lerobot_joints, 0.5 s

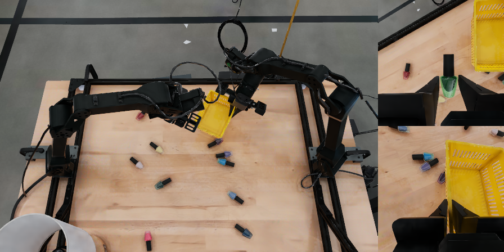R joints -43 111 82 -61 -34 -110, 176 -138 99, -42 37 -83, 43 88 17, 3. L joints 13 115 106 -70 -21 -48, 144 58 165, 38 -9 -92, -45 -89 -10, 26. Camera -294 1 1034, 41 1 -91, 0 -100 -1
{"right_j1.pos": -42.7, "right_j2.pos": 110.8, "right_j3.pos": 81.6, "right_j4.pos": -60.9, "right_j5.pos": -33.9, "right_j6.pos": -109.8, "right_grip.pos": 3, "left_j1.pos": 13.0, "left_j2.pos": 115.1, "left_j3.pos": 106.0, "left_j4.pos": -70.4, "left_j5.pos": -21.1, "left_j6.pos": -47.6, "left_grip.pos": 33}

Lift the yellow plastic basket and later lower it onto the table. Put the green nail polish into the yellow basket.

{"right_j1.pos": -30.7, "right_j2.pos": 122.7, "right_j3.pos": 101.0, "right_j4.pos": -57.8, "right_j5.pos": -35.2, "right_j6.pos": -90.2, "right_grip.pos": 0, "left_j1.pos": 13.0, "left_j2.pos": 115.1, "left_j3.pos": 106.0, "left_j4.pos": -70.4, "left_j5.pos": -21.1, "left_j6.pos": -47.6, "left_grip.pos": 0}
